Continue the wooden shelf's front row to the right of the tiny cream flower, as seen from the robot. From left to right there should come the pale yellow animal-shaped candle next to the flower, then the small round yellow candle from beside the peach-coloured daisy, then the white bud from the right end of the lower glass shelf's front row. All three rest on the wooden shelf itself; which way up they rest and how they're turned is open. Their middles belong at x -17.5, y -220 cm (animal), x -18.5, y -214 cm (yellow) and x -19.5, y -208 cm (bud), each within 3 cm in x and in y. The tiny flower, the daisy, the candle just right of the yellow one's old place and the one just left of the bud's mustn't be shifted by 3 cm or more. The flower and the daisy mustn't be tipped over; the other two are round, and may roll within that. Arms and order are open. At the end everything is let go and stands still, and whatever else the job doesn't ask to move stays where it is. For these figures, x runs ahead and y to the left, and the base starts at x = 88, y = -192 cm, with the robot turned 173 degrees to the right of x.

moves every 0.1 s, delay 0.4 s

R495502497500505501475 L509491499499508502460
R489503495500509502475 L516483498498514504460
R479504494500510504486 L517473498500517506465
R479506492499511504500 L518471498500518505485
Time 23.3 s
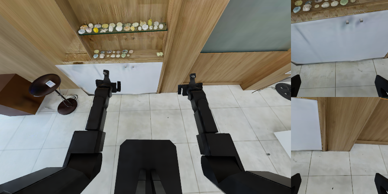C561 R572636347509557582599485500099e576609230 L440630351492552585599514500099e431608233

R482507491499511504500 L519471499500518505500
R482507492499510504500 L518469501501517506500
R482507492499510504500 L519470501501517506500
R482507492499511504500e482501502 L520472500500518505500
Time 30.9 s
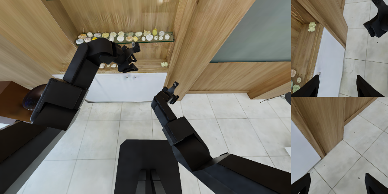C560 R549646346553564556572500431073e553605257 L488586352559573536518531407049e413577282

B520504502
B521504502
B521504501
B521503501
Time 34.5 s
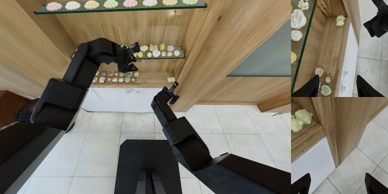C561 R547649340554564554571500429073e548607251 L486589348560573534516531406049e409579280

B521504502
B520504501
B520503501
B520503501
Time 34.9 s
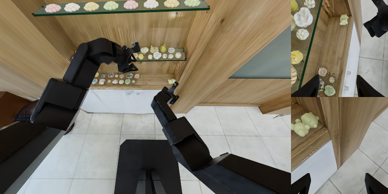C562 R549649336554564555571500430073e551607247 L488589344559573535517531406049e412580275

B521503502
B521504502
B521504502
B521504502
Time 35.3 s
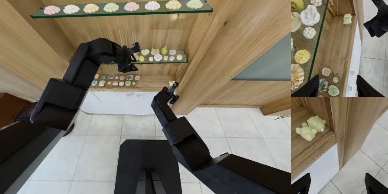C560 R549647340553564555572500430073e552605251 L488587347559573535518531407049e412578278

B521504501
B521503501
B521503501
B521503502
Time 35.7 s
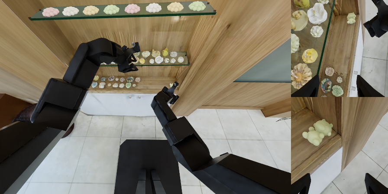C561 R548648339554564554571500429073e550606250 L487588347560573534517531406049e410579278

B521504502
B520504502
B520504502
B520504501
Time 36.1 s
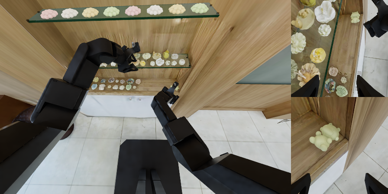C561 R550647339554564554571500429073e552606249 L489587347560573534516531406049e412578278

B521503501
B521503502
B516503501
B511502501
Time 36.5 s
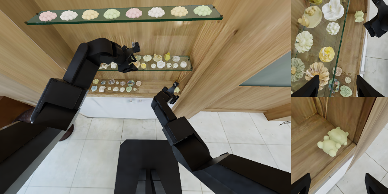C561 R552652340553564555572500430073e555610251 L491591347559573535518531407049e415582277

B506502501
hold
hold
hold
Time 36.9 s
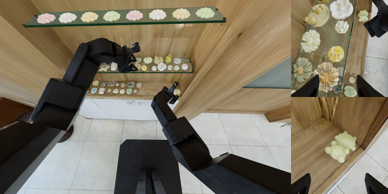C561 R547647338554564555571500430073e549605249 L485587346559573535517531406049e409578277

R507506503 L507505501499498501500
R512511507 L513509502498497502500
R517513506 L518509499498498500500
R516508506 L513508499498498500500
R513506506e511497511 L507509499
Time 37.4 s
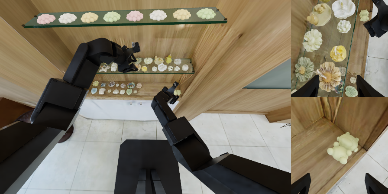C561 R547648338553564555571501430073e549605249 L485588346559573535518531407049e410578276

R509505507e511496512 L506509501
R510501509500499497500 L506509501
R507502507 L506509500
R505504505 L505508500
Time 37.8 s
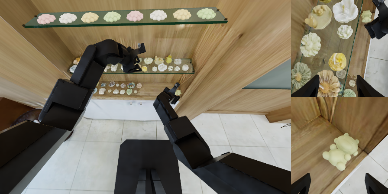C561 R550653339552566554571502429073e551605250 L490590346556574536520530407049e414580277

R506505505 L505509500
R508504506 L506509501
R506502505e506497508 L504507499
R505500503e506498506 L503504498
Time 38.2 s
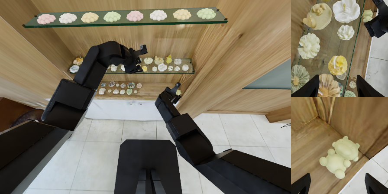C561 R553654341554565554571500430073e553604253 L492592348556574536521530407049e416581278

R505497503 L501503498
R503497502 L501503498
R502497502 L501503498
R502497502 L501503498
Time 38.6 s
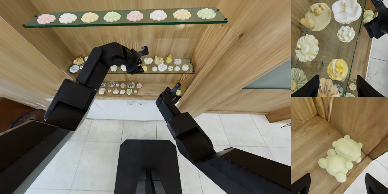C561 R554656342553566554571501429073e553604254 L493593348556574536521530407049e417581278

R502498502 L501502498
R502498502 L501502499
R501498501
R501499501
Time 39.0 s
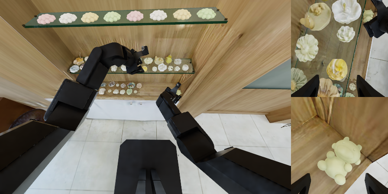C561 R554656342553565554571500430073e554604254 L493594348556574536521529407049e417581278

hold
hold
R503503503 L503503501
R505506505 L505506502
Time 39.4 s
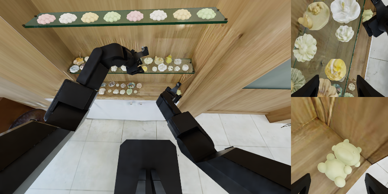C561 R555655343554565554571500430073e554603255 L493594348556574536521529407049e417582278

R506508504 L506508502
R507508502 L505507502
R506509501 L504506502
R506508502 L504506502
R506508503 L504506502
R505506501e506496508 L503504501500500500500
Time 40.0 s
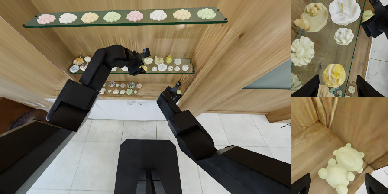C561 R556657345554564555572500430073e554603256 L495597349557574536521529407049e419582278

R503505499e506497506 L501502501
R503500500
hold
hold
